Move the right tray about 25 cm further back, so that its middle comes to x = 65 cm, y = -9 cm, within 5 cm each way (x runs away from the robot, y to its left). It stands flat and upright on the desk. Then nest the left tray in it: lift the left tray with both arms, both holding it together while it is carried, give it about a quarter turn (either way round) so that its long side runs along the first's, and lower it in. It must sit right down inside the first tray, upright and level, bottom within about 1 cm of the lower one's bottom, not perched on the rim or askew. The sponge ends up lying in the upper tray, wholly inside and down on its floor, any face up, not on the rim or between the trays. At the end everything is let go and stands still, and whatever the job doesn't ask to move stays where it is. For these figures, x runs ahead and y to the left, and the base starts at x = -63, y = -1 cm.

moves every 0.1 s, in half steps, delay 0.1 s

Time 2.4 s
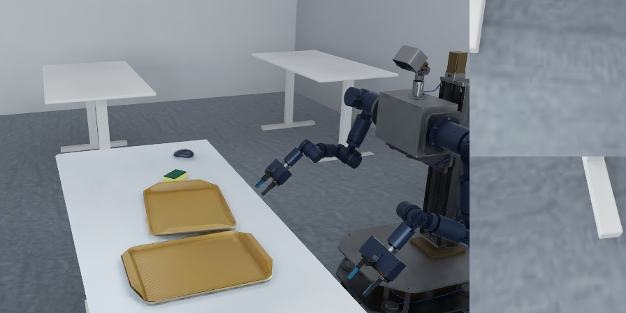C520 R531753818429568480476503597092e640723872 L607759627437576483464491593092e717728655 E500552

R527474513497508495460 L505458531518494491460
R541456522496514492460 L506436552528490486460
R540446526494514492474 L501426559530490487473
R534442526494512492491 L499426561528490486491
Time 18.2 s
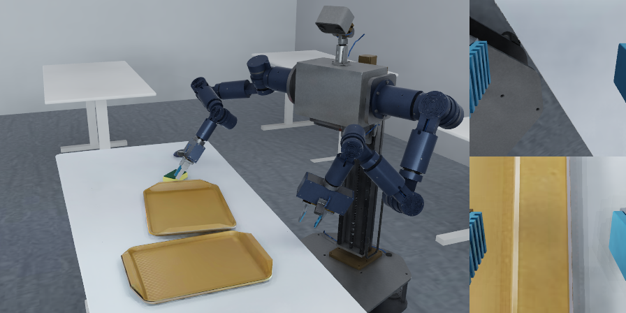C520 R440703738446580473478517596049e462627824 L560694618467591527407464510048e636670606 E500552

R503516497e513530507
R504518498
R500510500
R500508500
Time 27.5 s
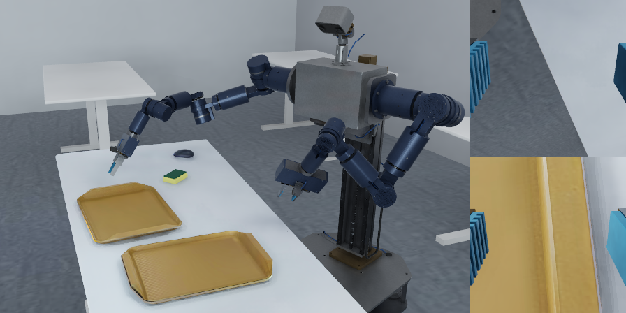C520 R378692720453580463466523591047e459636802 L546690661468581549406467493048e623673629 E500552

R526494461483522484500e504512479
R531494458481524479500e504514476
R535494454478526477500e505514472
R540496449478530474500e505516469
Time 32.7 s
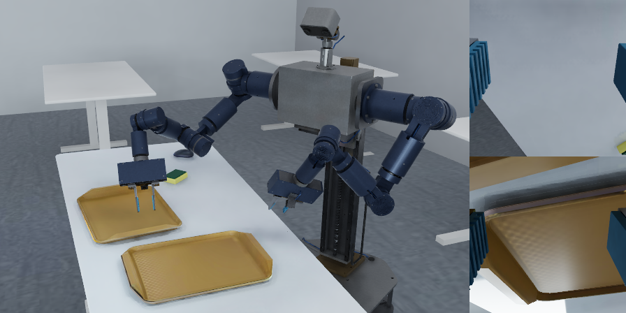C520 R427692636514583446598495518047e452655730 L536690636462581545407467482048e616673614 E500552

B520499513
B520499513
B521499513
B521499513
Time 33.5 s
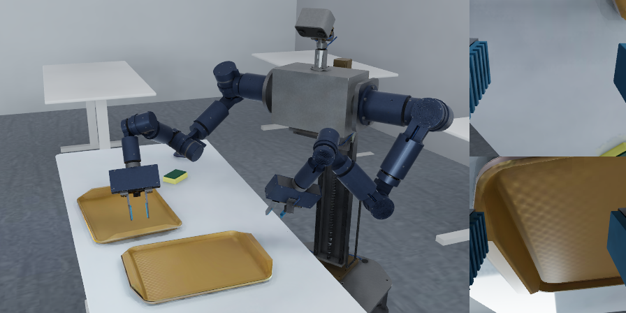C520 R424692621517583446597495522047e445655716 L533690626460581543408467477048e614673608 E500552

B521499513
B521499513
B521499513
B521499513
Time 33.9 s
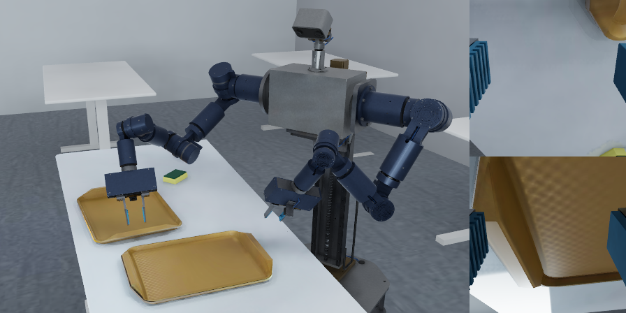C520 R423692613518583447597495525047e441655708 L532690621459581542409467475048e613673605 E500552

B521499512
B520499513
B520499513
B520499513
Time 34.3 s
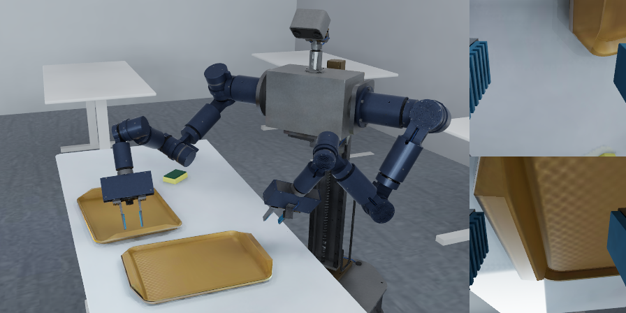C520 R422692605519583447596495527047e438655701 L531690616458581541410467473048e613673601 E500552

B521499513
B521498513
B521498513
B521498513
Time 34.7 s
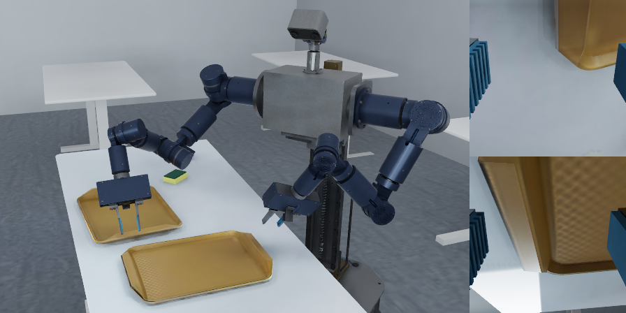C520 R421692598521583448595495529047e435655694 L530690611457581540410467471048e612673598 E500552

B521499513
B521499513
B521499513
B521499513
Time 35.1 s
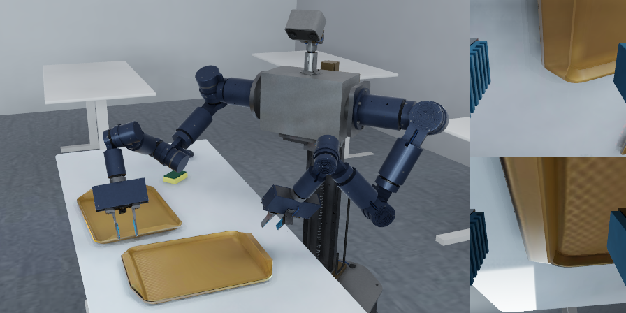C520 R420692590522583448595495532047e432655687 L529690606456581539411467469048e611673595 E500552

B521499513
B521499513
B516499509
B510499506
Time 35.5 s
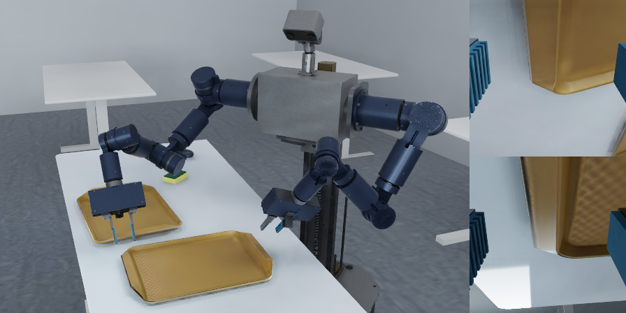C520 R420692582523583449594495534047e430655680 L528690601455581538412467467048e610673592 E500552

B506499503
hold
hold
hold
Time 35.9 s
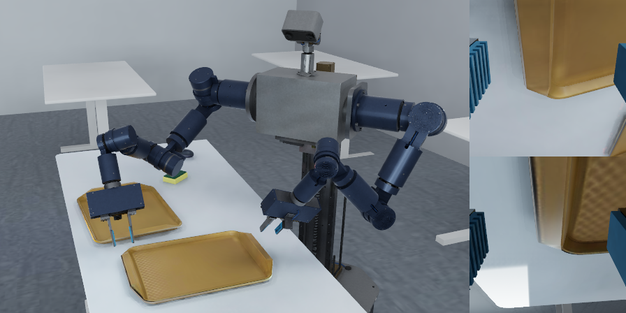C520 R419692580523583449594495534047e428655677 L527690599455581538412467466048e610673591 E500552

hold
R501508502 L497512499
R501518502 L496522500
R501520502 L497524502
R498518501 L497524502
R499520503499498498500 L497526502
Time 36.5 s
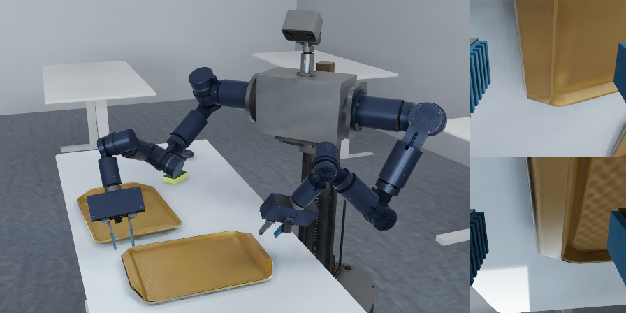C520 R419695581523583449594495534047e429656678 L527694599455581538412467466048e611674592 E500552

R501522502 L497528502
R500514500 L498518501
R500514500 L497516499
R501518502 L496522500
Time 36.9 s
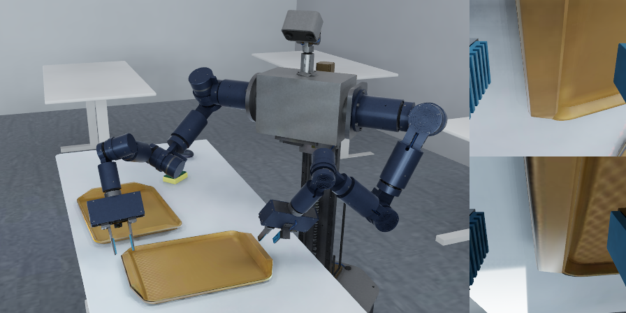C520 R419699581524583449594495535047e429657679 L526699600455581538412467466048e613675593 E500552

R501520502 L496526500
R500514500 L497518499
R501514502 L497516499
R503516501 L495518499
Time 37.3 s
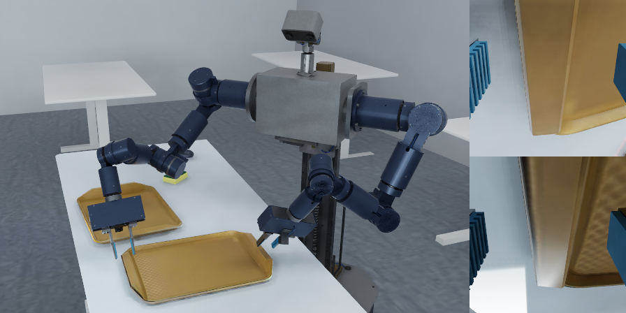C520 R419703581524583449593494535047e430659680 L525704599455581538412467466048e615676594 E500552

R500516500 L496520498
R500514500 L497518499
R501512502 L496516500
R501512502 L496514500
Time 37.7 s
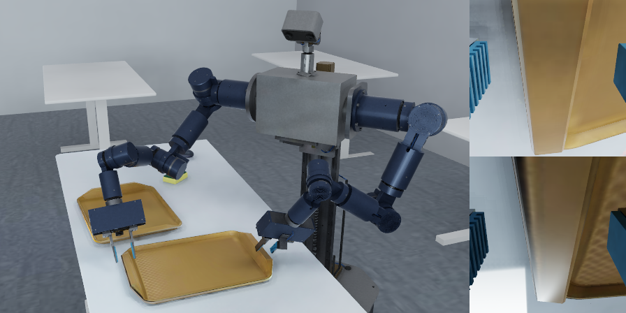C520 R420706581524583449593494535047e431660680 L524708599455581538412467466048e616677594 E500552

R502510499 L497512499
R502506499 L499506498
R500502500500500500460 L500500500499500498460
R500500500500500500460 L500500500499500498460
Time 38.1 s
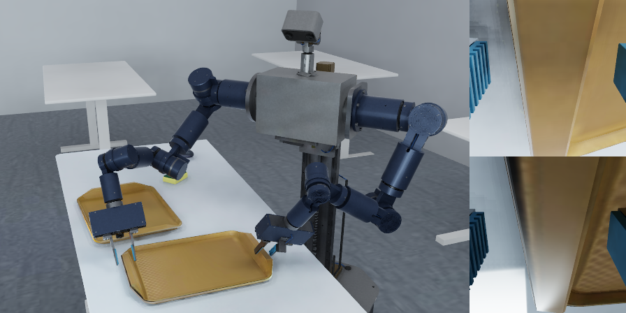C520 R420708581524583449593494535038e431660680 L523710599455581538412467466038e616677594 E500552

R500498500500500500472 L497498499500500500471
R500498500500500500474 L500500500500500500476
R500500500500500500474 L500500500500500500476
R500500500500500500474 L500500500500500500476
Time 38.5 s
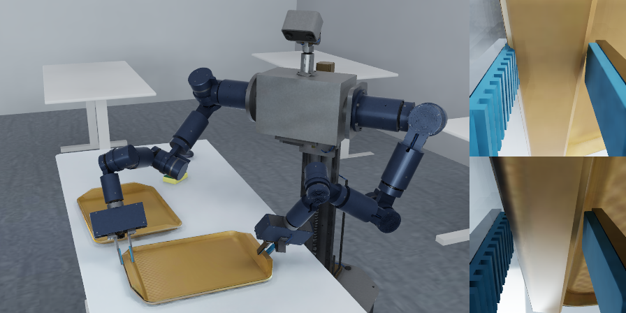C520 R421708581525582449593494536027e432660680 L523710599455581538412467466025e615677594 E500552

R500486500 L500486500
R500472500 L500474500
R500470500 L500470500
R498472501 L500472500
R499484498 L500484500
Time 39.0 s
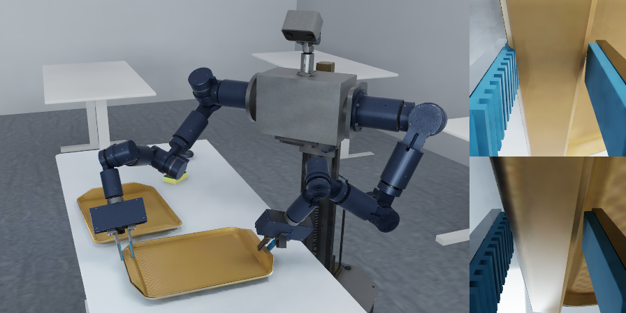C520 R421704581525583449593493535027e431659680 L524705599455581537412467466025e614676593 E500552

R500496500 L499496498
hold
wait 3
R506486499 L508486491
R512472497498504501490 L515472482500504500490
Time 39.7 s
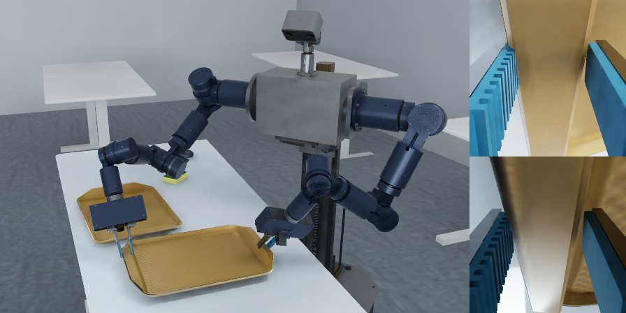C520 R421702581525582449593493535027e431659680 L524704599455581538412467466025e613675592 E500552

R516462507498512501490 L519462466498512501490
R516458516500518500490 L524454454498516501490
R522454522500522500490 L527452443498522501490
R525456527500524500490 L528452433497526499490
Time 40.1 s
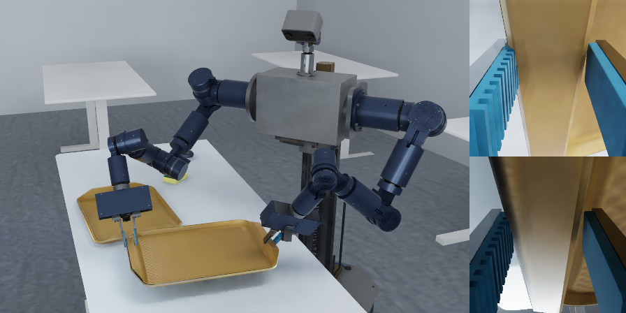C520 R425693583519582446596494526027e432661681 L528695591459581541409467475025e612670584 E500552

R528456528498524501490 L525448428497524499490
R530456529498526501490 L522448430500526500490
R531458526498524501490 L520452435500524500490
R532460523498520501490 L517454437497522499490
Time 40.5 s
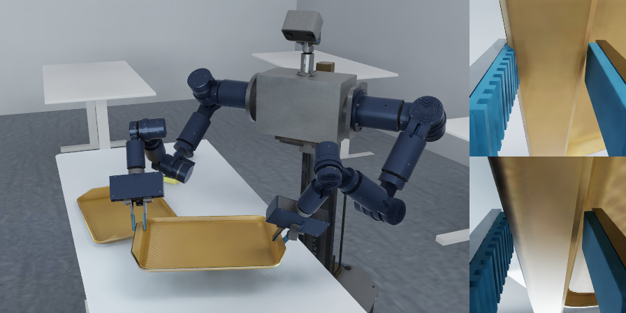C520 R431683589508582443600494506027e436666683 L534685576468582548406467494025e609657570 E500552

R530466520498518501490 L515462445497520499490
R529470518500518500490 L512466452498516501490
R527476510500512500490 L513472463500512500490
R523480500498506501490 L514476471500508500490
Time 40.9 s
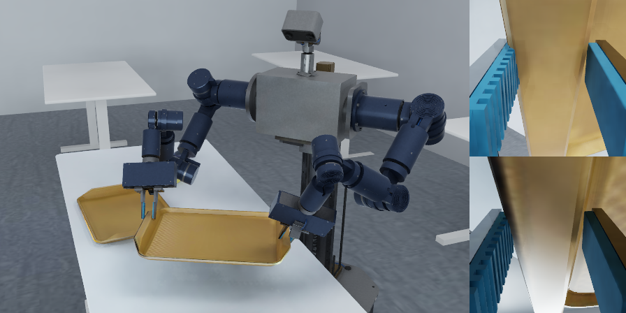C520 R437676593500581442599493491027e441667681 L537678565475582551406467508025e608644561 E500552

R511490498 L507488484
L501496497
hold
hold
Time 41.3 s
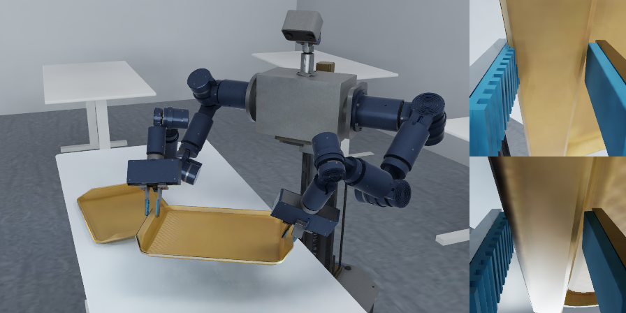C520 R439675593499581441599494489027e442667680 L539676563477582552406467510025e607640559 E500552

B503500495
B505500489
B506500484
B507500481
B508500479
B508500479
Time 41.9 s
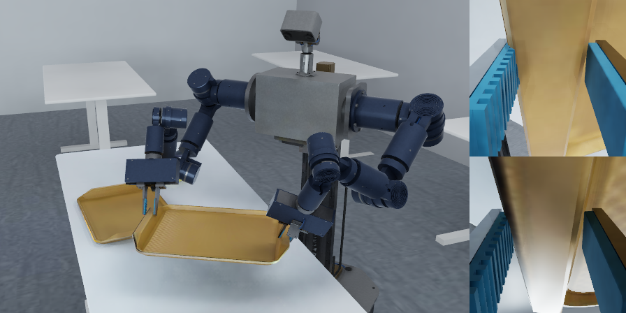C520 R437675595498581441599494487027e442667681 L535676562478582552406467512025e604640557 E500552

B508500479
B508501478
B508501479
B508500478
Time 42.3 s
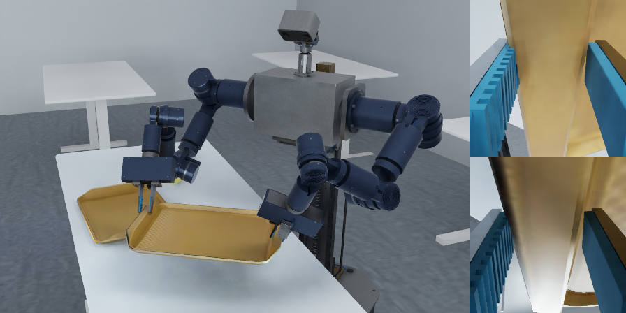C520 R432675599495581441598494483027e441667685 L530676562480582553407467516025e598640554 E500552

B508500478
B508500478
B508500479
B508500479
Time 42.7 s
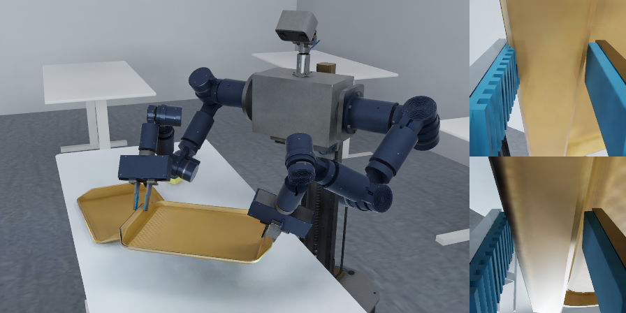C520 R428675603493581442598494480027e440667689 L524676562482582554408467520025e592640552 E500552

B508500479
B508500479
B508500478
B508501478
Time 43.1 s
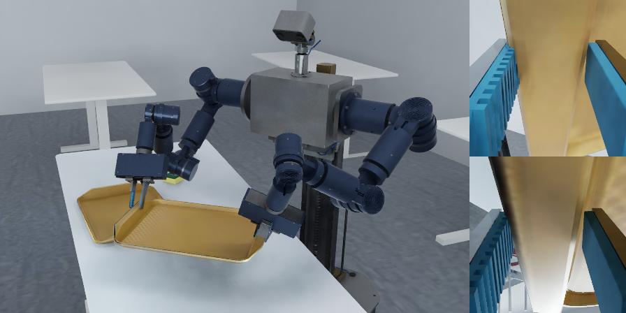C520 R424675607491581442597494476027e439667692 L519676563484582554409467523025e586640550 E500552

B508501478
B508501478
B508500479
B508500478
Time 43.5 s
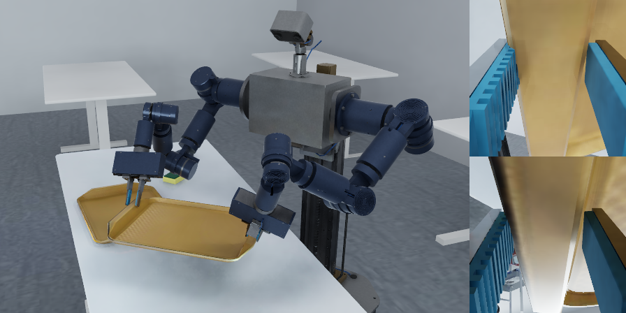C520 R421675611488581442596494472027e439667696 L513676563486582555410467527025e580640548 E500552

B508500479
B508500478
B508500478
B508501478
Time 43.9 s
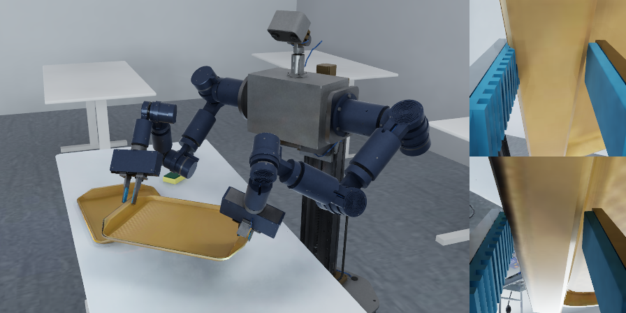C520 R417675616486581443595494468027e438667699 L507676564488582555411467530025e574640546 E500552

B508501478
B508501479
B508500479
B508500479
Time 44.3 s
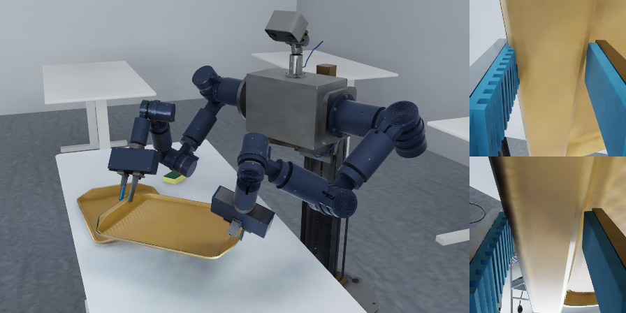C520 R413675620484581443593494465027e438667703 L502676565491582556412467534025e567640544 E500552

B508500478
B507501478
B507501478
B507501478
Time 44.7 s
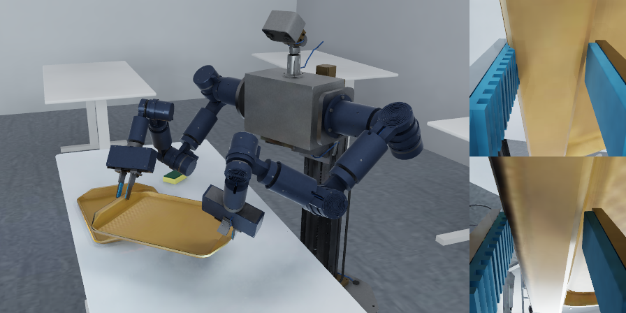C520 R410675625482581444592494461027e438667707 L496676567493582556413467537025e561640543 E500552

B508501479
B508500479
B508500479
B508500479
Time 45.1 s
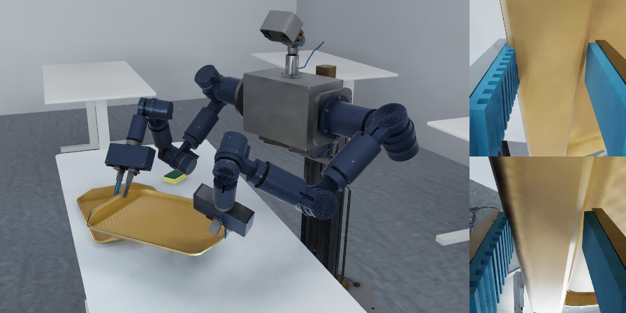C520 R407675630480581445590494458027e438667710 L491676568495582556415467540025e555640542 E500552

B508501478
B508501478
B508501478
B508501478
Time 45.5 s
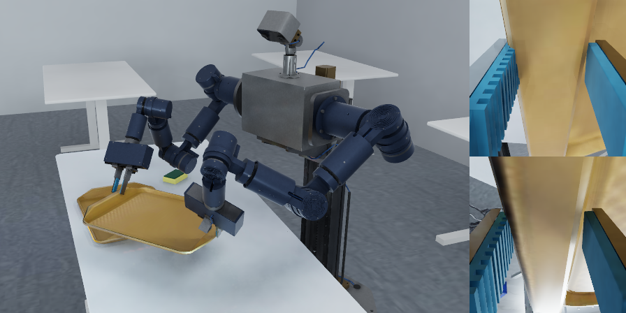C520 R404675635478581446589494454027e438667714 L486676570497582557416467544025e548640541 E500552

B508501479
B508501479
B508501479
B508501479
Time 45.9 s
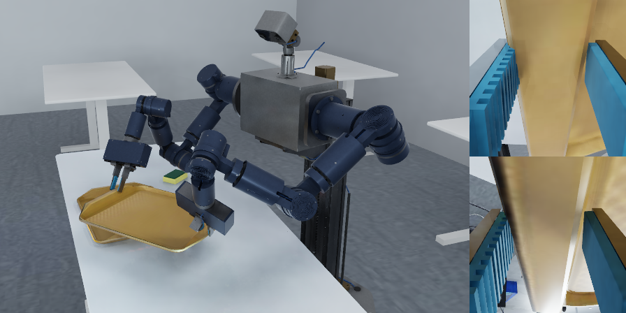C520 R401675640475581447587494451027e439667718 L480676572499582557418467547025e542640541 E500552

B508500478
B508500478
B508500478
B507501478
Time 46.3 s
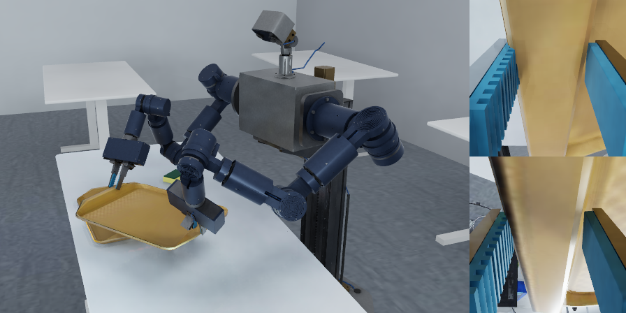C520 R399675645473581448585494447027e439667721 L475676574501582557420467550025e535640541 E500552

B507501478
B507501479
B508501479
B508501479
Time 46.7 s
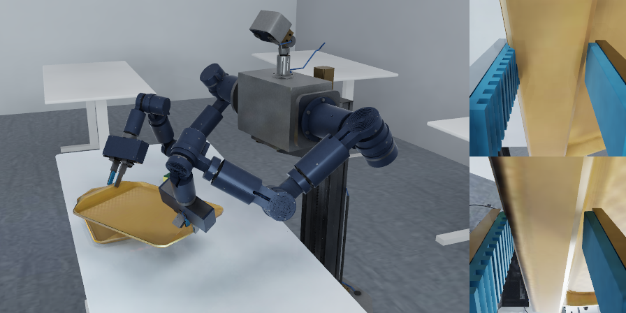C520 R397675650471581449583494444027e440667725 L470676576504582557422467553025e529640541 E500552

B508501479
B508501478
B508501478
B508501478
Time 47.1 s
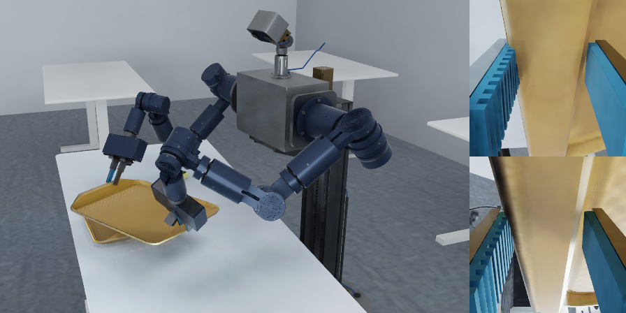C520 R394675655469581450581494441027e441667728 L465676579506582556424467556025e523640541 E500552

B507501478
B507501479
B507501479
B508501479
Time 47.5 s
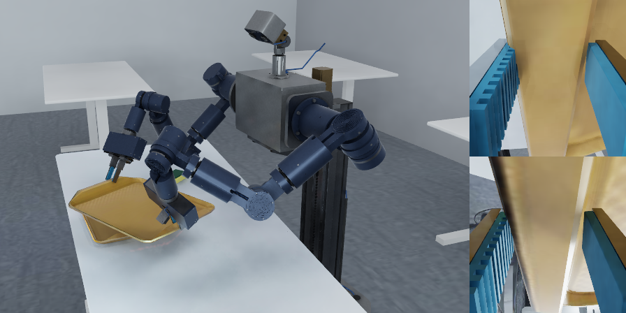C520 R393675661467581451578494438027e441667732 L460676582508582556426467559025e516640541 E500552

B508501479
B508501478
B508501478
B507501478
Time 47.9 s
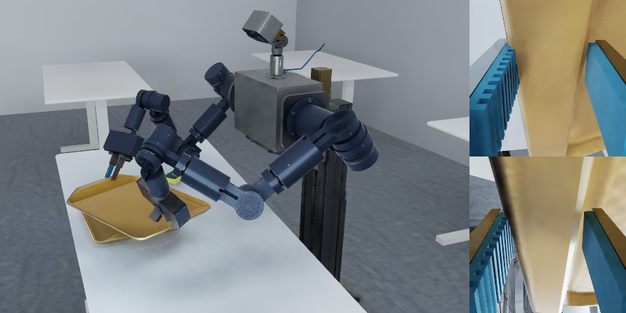C520 R391675666466581452576494435027e442667735 L455676584510582556429467562025e510640542 E500552

B507501478
B507501478
B508501479
B508501479
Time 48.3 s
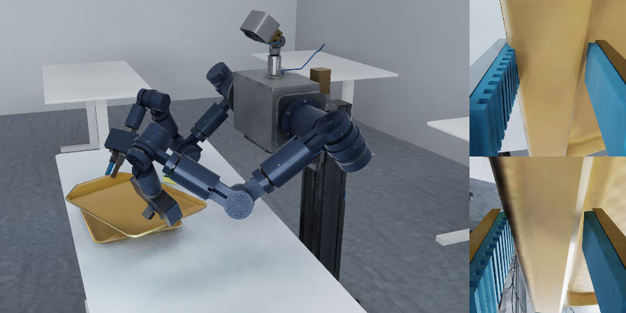C520 R389675672464581454573494432027e444667739 L450676588512582555431467565025e503640543 E500552

B508501479
B508501479
B507502478
B507502478
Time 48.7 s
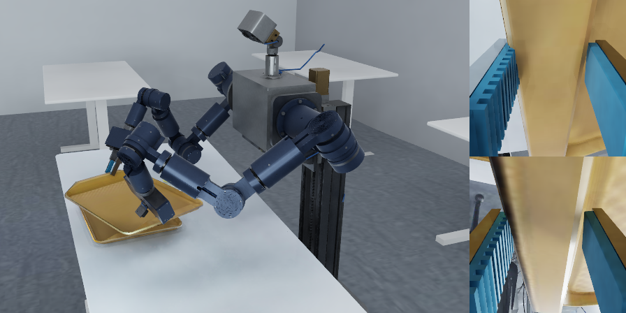C520 R388675677462581455570494429027e445667742 L446676591515582555434467567025e497640544 E500552

B507501478
B507501478
B508501479
B508501479
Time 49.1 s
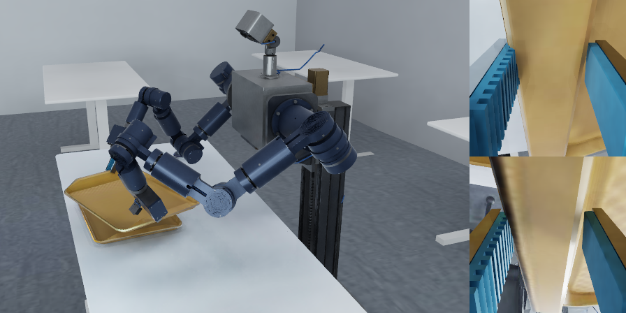C520 R387675683460581457568494427027e446667746 L441676594517582554436467570025e491640546 E500552

B508501479
B507501479
B507501478
B507501478
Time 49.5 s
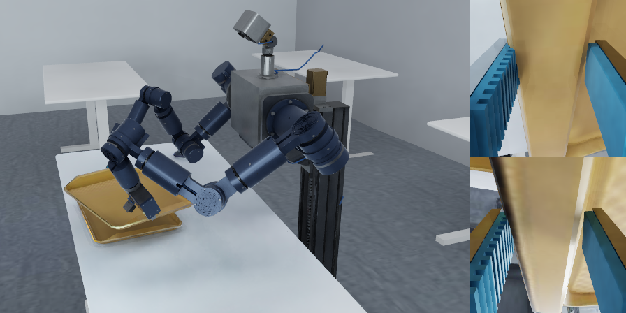C520 R386675689459581458565494424027e448667749 L437676598519582553439467572025e484640548 E500552

B507501478
B508501478
B508501478
B508501479
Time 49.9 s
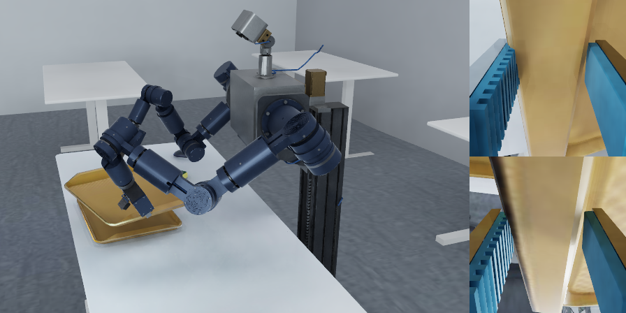C520 R386675694457581460562494421027e450667752 L433676602521582553442467575025e478640550 E500552

B507501479
B507501479
B507501479
B507500478
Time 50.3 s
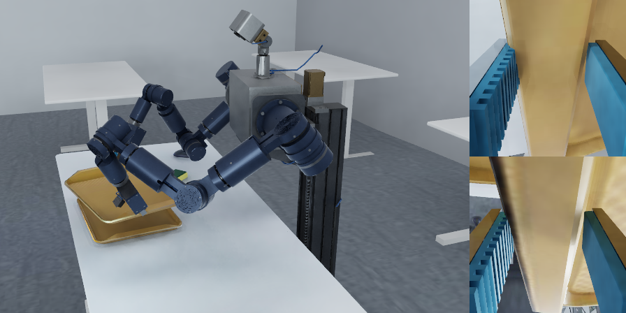C520 R385675700455581462559494419027e452667755 L429676605523582552445467577025e472640552 E500552

B507500478
B507500478
B508500478
B508500479
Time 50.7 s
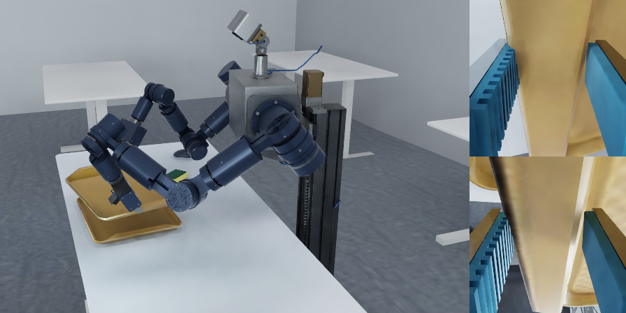C520 R385675705454581463555494417027e454667758 L425676609525582551448467579025e466640554 E500552

B508500479
B508499479
B508499478
B508499478
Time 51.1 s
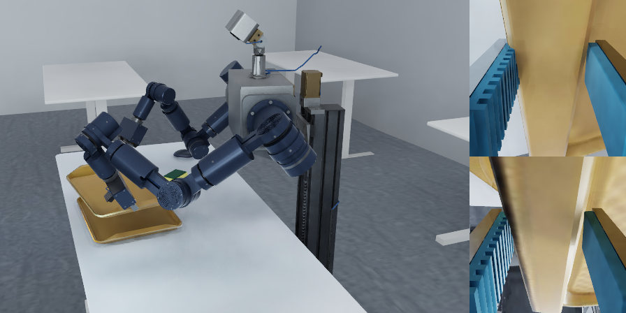C520 R385675711453581465552494415027e456667761 L421676613527582550451467581025e460640556 E500552

B507499478
B507499478
B507499479
B506499484
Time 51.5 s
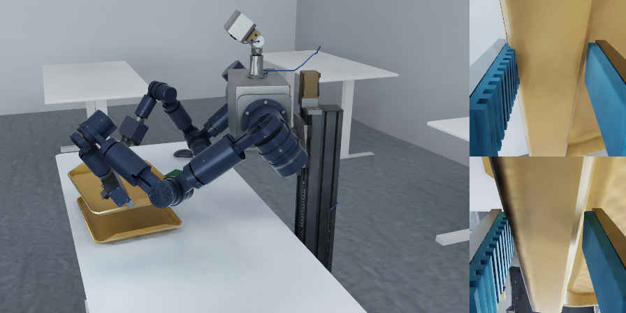C520 R386675717451581467549494413027e458667764 L418676618529582549454467583025e455640559 E500552

B505499490
B503499495
hold
hold
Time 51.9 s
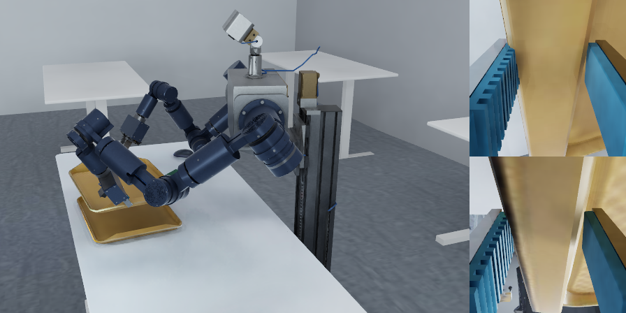C520 R386675720451581468547494412027e459667766 L416676620530582548456467584025e451640561 E500552

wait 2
R502510504 L498510504
R503520510 L497520510
R505524514500502500490 L499522510
R505524512 L499524510500502500490
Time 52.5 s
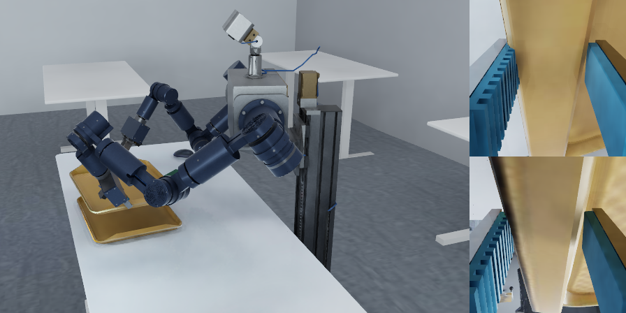C520 R386677721450581468547494412027e461668767 L416678621530582548456467584025e452641562 E500552

R503524510 L497524510
R503524510500502500490 L497524510
R505524512 L497524510500502500490
R505524510500502500490 L497522508
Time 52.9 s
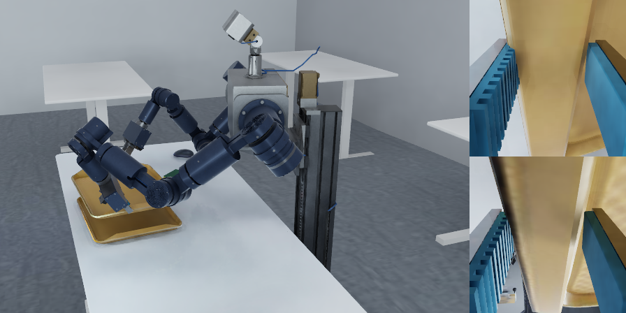C520 R387683723450581469545494411027e465671769 L415683623531582548458467584025e452642563 E500552

R503524508 L498522506
R504526506500502498490 L498524506500502500490
R504526506 L498526506
R504526506 L498526506
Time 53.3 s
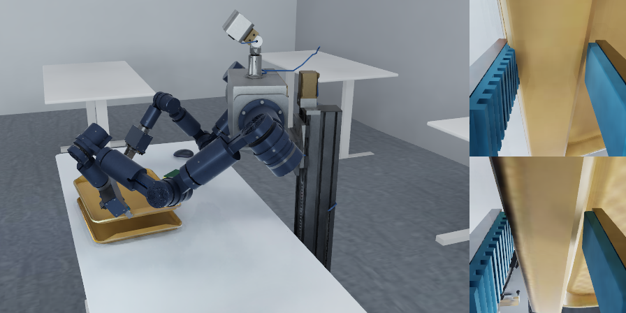C520 R388688725450581470544494411027e470674770 L415689625531582548459467585025e452643564 E500552

R504524506 L498522504
R502524504 L498522502
R500526502 L500526502
R502526502 L500526502
